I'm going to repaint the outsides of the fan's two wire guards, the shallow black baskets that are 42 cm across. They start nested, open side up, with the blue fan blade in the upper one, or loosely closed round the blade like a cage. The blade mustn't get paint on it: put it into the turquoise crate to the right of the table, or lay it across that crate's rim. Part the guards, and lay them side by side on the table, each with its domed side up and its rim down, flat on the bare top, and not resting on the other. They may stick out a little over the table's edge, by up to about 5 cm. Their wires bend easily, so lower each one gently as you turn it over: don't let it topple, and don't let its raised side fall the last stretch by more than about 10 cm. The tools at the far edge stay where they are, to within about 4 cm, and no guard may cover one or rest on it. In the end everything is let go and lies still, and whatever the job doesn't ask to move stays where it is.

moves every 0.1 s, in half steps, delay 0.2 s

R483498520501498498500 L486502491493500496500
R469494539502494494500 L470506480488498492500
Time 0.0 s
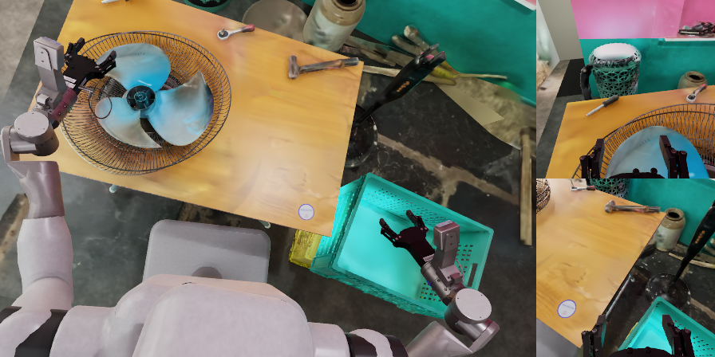C576 R619714265477561576596500529070e579688158 L434715365533528590594499466071e423704224

R437488575505488489492e532494506 L442508465479496485489
R419484600508486488492e545498518 L425514452471494478489
R400486605506480487489 L412510448471492478486
R403482610507482485492 L415512449471494478491
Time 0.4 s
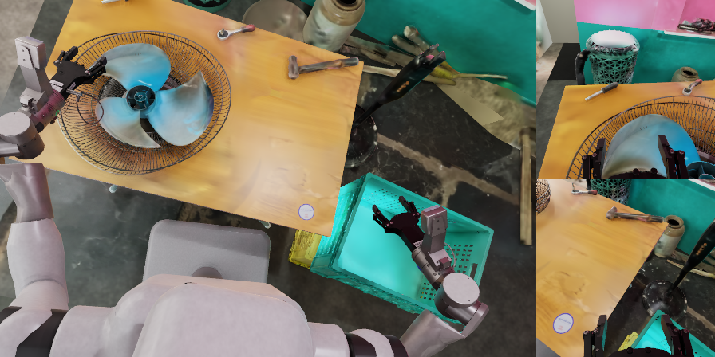C576 R608712279477560577594493534063e583689161 L424718358535538586594483470061e419703222

R400478613509482486489 L421520452470494480491
R399476615509480486493 L426530456470494480495
R391480596510476480493 L433538460470494480495
R384482577514472475500 L434542463472494481500
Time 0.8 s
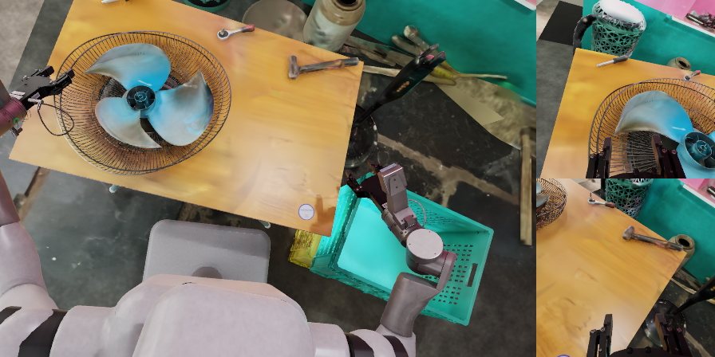C576 R589709301474560576588481544051e592692173 L409722348539550577590462478049e411700221

R364490546515466471500 L440540465474496482500
R356492527517462465500 L440540465472494481500
R349496516515458465500 L452530473479496485500
R350496517516458463500 L465520483486496490500e467474505
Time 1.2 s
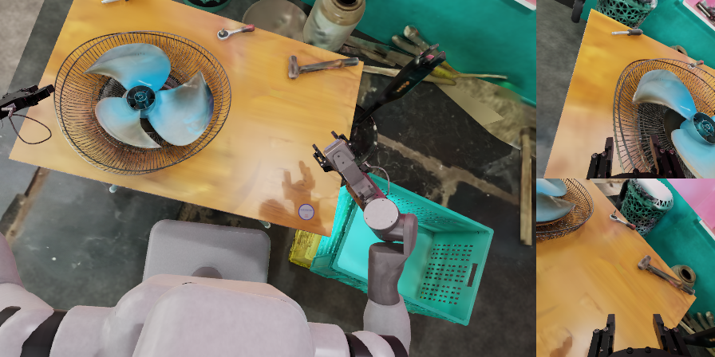C576 R564708313471558576570458558047e600694188 L397731340545559568584447491047e404695222

R352494517518460464500 L484512491493498496500
R350494517519460466500 L492510493
R353500503516464469500 L499504497
R355500489513468473500
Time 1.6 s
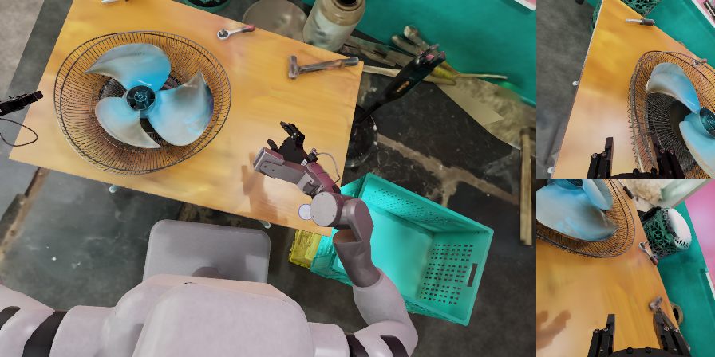C576 R534708316465558574536436567047e602694204 L393733338546560565582443495047e399692223

R358504471512470476500
R361506461511472478500
R361510455509474478500 Le489490496
R359508456510476480500e420516563 Le487488496
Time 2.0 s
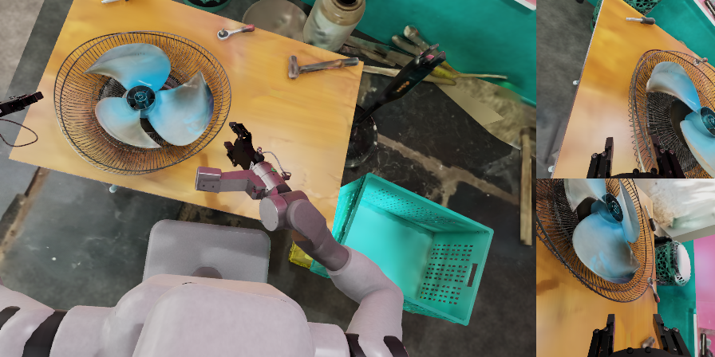C576 R506710311461559571509426566047e594697221 L393733338546561565582443495047e399691223

R362510459510476482500e412514554 L499506497
R366514461508478481500
R384520477506484487500
R395524488505488491500
